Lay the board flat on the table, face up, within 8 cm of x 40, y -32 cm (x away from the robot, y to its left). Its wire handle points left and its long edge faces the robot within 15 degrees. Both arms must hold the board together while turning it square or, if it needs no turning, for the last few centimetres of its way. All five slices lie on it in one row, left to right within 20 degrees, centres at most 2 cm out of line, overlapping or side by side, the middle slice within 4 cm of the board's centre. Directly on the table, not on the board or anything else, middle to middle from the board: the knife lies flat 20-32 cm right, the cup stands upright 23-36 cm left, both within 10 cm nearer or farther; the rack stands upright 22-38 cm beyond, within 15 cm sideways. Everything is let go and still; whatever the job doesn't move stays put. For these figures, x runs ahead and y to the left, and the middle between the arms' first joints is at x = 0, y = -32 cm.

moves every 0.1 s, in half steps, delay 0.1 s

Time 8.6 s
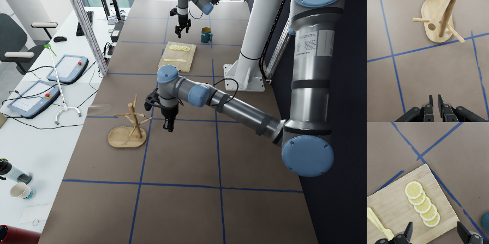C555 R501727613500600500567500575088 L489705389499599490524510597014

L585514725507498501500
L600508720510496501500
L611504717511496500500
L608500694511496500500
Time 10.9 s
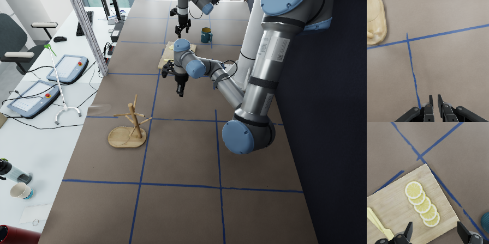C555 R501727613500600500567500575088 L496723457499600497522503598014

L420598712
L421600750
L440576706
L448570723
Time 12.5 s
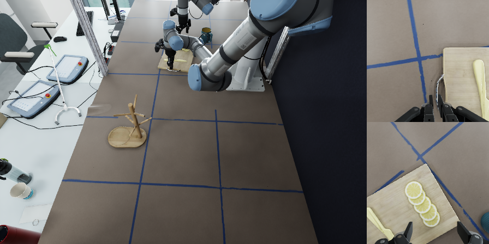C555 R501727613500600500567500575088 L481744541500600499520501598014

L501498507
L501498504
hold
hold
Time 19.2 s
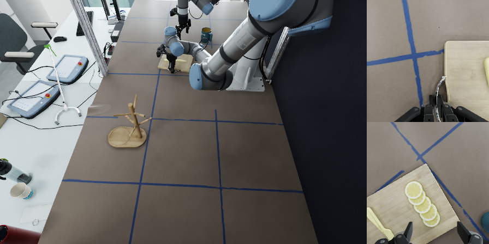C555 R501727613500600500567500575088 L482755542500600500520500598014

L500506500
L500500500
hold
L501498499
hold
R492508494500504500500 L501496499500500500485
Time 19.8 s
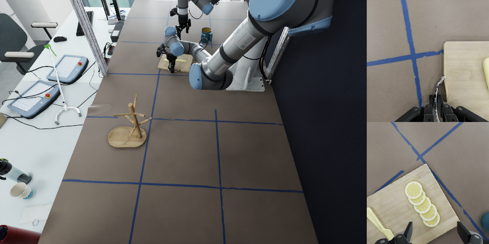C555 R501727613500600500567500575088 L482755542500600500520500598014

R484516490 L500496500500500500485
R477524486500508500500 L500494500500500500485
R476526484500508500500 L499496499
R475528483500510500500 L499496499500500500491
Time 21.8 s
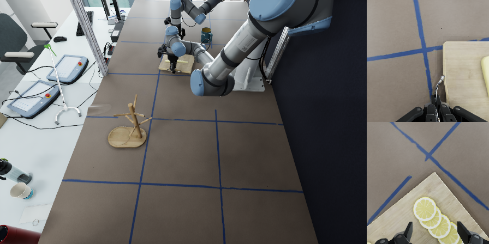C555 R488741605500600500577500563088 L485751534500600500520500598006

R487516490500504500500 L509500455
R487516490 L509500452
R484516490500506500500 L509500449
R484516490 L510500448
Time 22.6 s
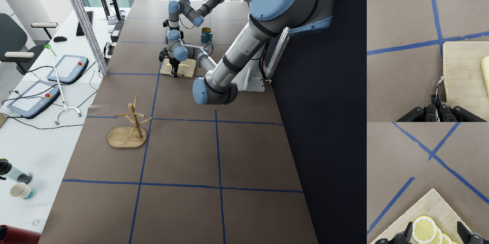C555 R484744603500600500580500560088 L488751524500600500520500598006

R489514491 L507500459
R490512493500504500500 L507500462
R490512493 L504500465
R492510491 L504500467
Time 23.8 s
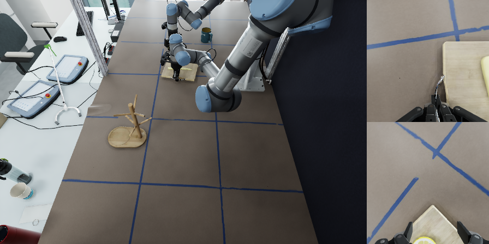C555 R482747601501600500582500558088 L491751515500600500520500598006

R496504496 L500500483
R497504497 L500502486
R497504497 L500502486
R497504497 L499502487
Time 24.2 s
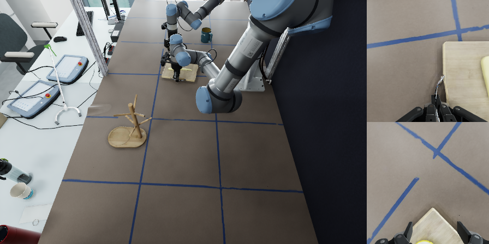C555 R481748601501600500582500557088 L491751513500600500520500598006

R497504497 L499500487
R497504497 L499500487
R497504497500502500500 L499500487
R497504497 L499500487
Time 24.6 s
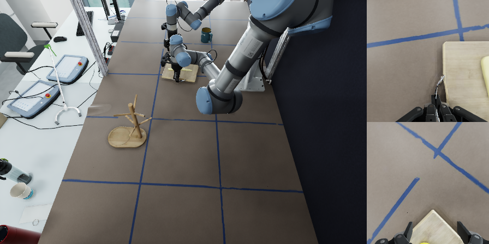C555 R481748601501600500582500557088 L492751513500600500520500598006

R497502497 L499502487
R497502497 L500502486
L500502486
L499500487
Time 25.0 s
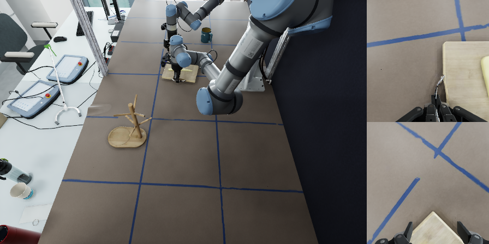C555 R480749601501600500583500556088 L492751511500600500520500598006

L497500492
L497500494
L497500494
L497500494
L497500494
L497500497
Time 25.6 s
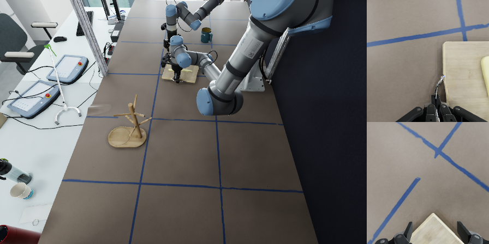C555 R480749601500600500583500556088 L492751511500600500520500598006

L499500499
hold
hold
hold
R499502501500500500468
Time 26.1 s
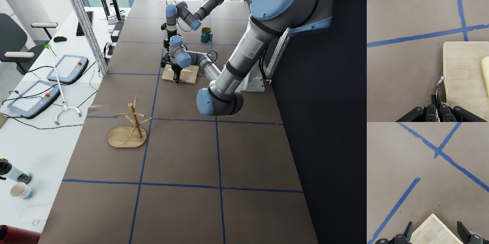C555 R480749601501600500583500556088 L492751510500600500520501598006

R497502503500500500468
R496502504500500500468
R494502506
R494502506500500500479
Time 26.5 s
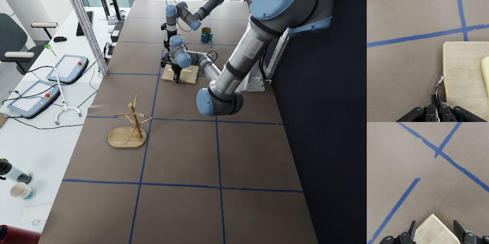C555 R480749601501600500583500556069 L492751510500600500520501598006

R491502506500500500494
R491502506
R491502506
R491500506
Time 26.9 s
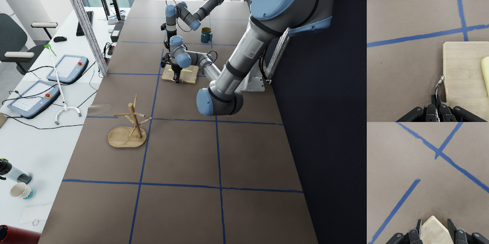C555 R480749601501600500583500556056 L492751510500600499520501598006

R493502504
R494502503
R496504501
R497506500
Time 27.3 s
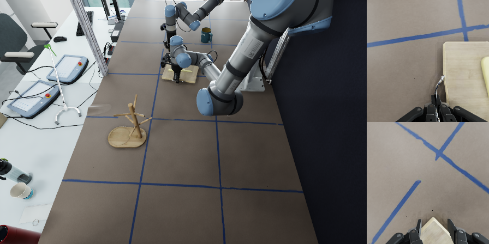C555 R479750602501600500583500556056 L492751510500600499520501598006

R497506500
R499508501
R499508501
R500508500
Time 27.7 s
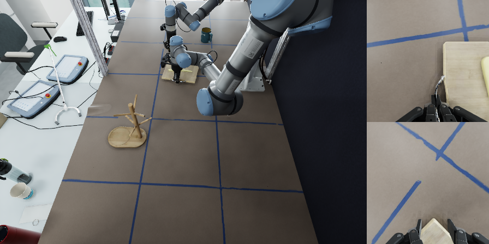C555 R479750602501600500582500557056 L492751510500600499520501598006

R500508500
R500508500
R500508500
R500508500
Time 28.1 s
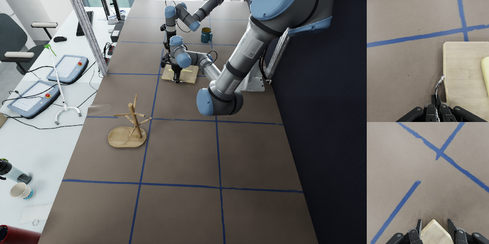C555 R479751602501600500582500557056 L492751510500600499519501598006

R499508499
R499508499
R499508499
R500510500
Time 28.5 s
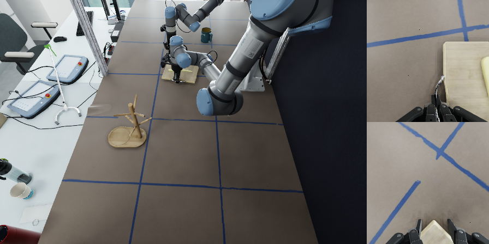C555 R479752602501600500583500557056 L492751510500600499519501598006

R500510500
R500510500
R500508500
R500506500
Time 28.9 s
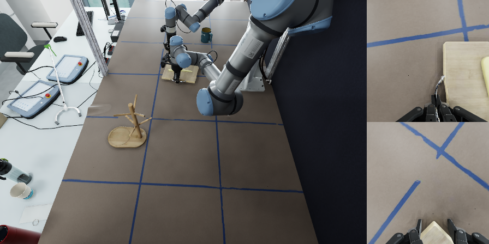C555 R479754602501600500583500557056 L492751510500600499519501598006

R499506499
R499506499
R499506499
R500506500
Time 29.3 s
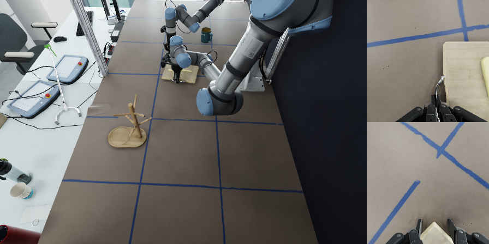C555 R479754602501600500583500556056 L492751510500600499520501598006

R500506500
R500506500
R500506500
R500506500
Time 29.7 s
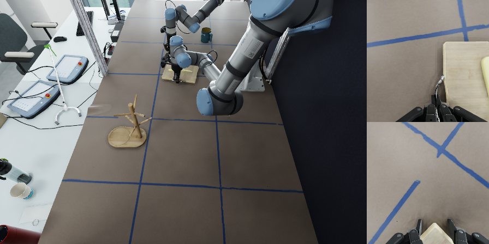C555 R479755602500600500582500557056 L492751510500600499520501598006

R500500500
hold
R501498501
R501496501
R501496501
R504496499
R507496496
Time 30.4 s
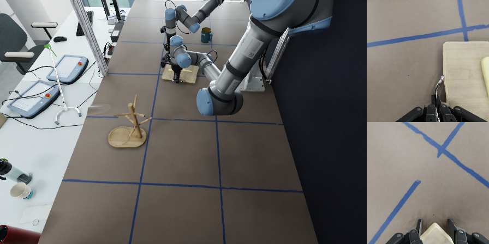C555 R479755602500600500583500556056 L492751510500600499520501598006

R509496494
R509496492
R509498492
R509498492
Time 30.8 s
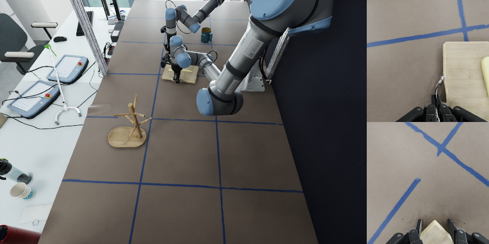C555 R479754601501600500583500557056 L492751510500600499520501598006

R509498492
R507498493
R507498493
R504498496
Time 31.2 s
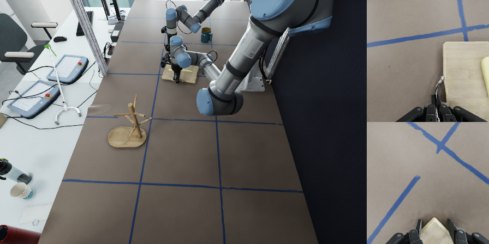C555 R480754600501600500583500556056 L492751510500600499520501598006

R503498494
R503498494
R504498493
R506498492
R507498490
R506498492
R507498490
R507498487
R507498487
R509496486
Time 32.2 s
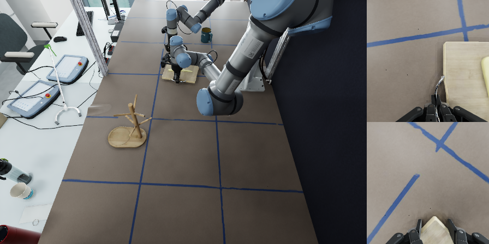C555 R481754599500600501583499556056 L492751510500600499519501598006

R509496486
R509496486
R506496486
R504496487
R504496487
R504496487
R504496487
R504496487
R504496487
R506494486497500500460
R506492486497500500460
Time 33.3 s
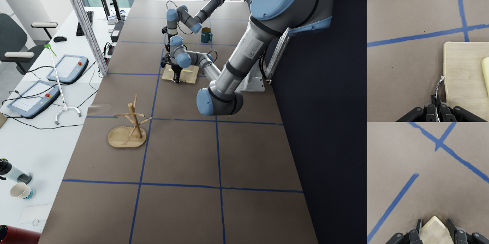C555 R481754599500600501583499556056 L492751510500600499519501598006

R507488484497500500460
R507486484
R504482484
R504482484
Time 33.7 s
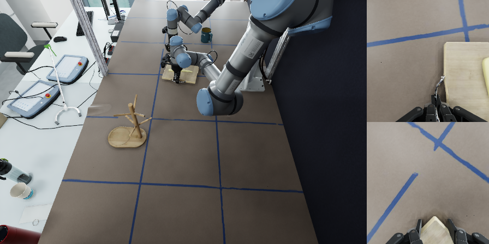C555 R482754599500600501583499555056 L492751510500600499519501598006

R503482483 L500500500
R501482482 L500498500
R502484479497496500490 L503498497
R500486477 L506498494503498500493
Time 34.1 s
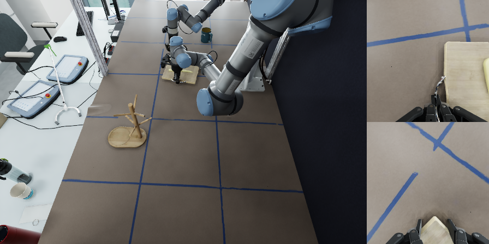C555 R482753599500600501583499555055 L492751510500600499519501598006

R499488473497494500490 L510498493
R499490470497494500490 L510498490503496500493
R500490469497494500490 L513498490
R500492469497494500490 L514498489501496501493
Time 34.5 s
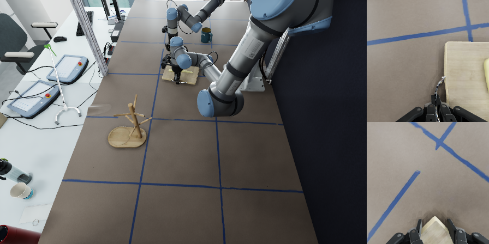C555 R482752597500600501582499557055 L493751508500600499518501598006

R500494469497494500490 L514498489
R499494467499494501490 L514496489501496501493
R499494467499494501490 L514496489
R499496467499494501490 L514496489500494500493
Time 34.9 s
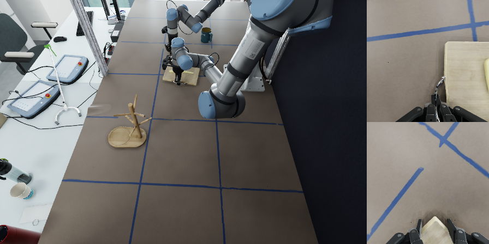C555 R482752595500600501581499558055 L494751506500600499516501599006

R500496466497494500490 L514496489
R500496466497494500490 L514498489
R500494466497492500490 L514498489503496500493
R500494466497492500490 L514498489503496500493
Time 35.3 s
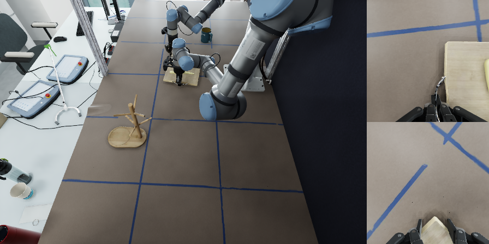C555 R482752593500600501580499560054 L496751504500600499514501599006

R500494466497492500490 L514496489
R500494466497494500490 L514496489503496500493
R502494467497494500490 L514496489
R502494467497494500490 L514496489501496501493
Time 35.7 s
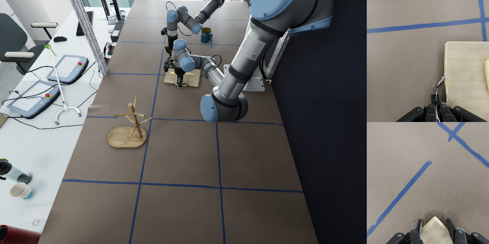C555 R481752590500600501579499562054 L497751502500600499512501599006

R502494467497494500490 L513496490501494501493
R500496466497494500490 L513496490
R500496466497494500490 L513496490
R502496467497494500490 L513496490503496500493
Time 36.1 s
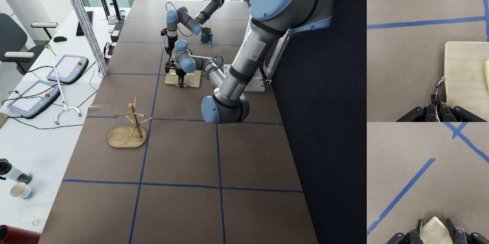C555 R481752588500600501578499563054 L499751500500600499510501599006

R502494470 L510496493
R502494470 L511496494
R502494473 L510496496503496500493
R502494473499496499490 L510496496
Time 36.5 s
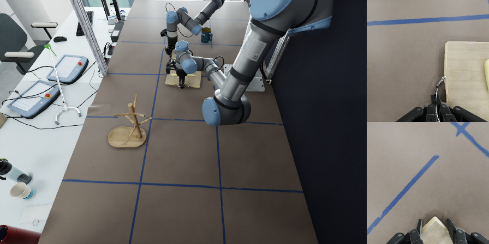C555 R481752586500600501577500564054 L500751498500600499509501600006

R502494476 L507496499
R502494476 L506498500
R502496479497496500490 L506498500
R503496477 L506498500
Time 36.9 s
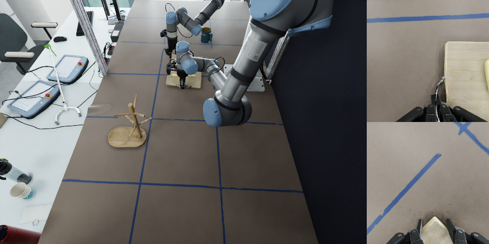C555 R481752585500600501576499565054 L501751497500600499508501600006

R503496477 L506498500501498501493
R502494479 L504498501
R502494479497496500490 L504498501
R500494477 L504498501
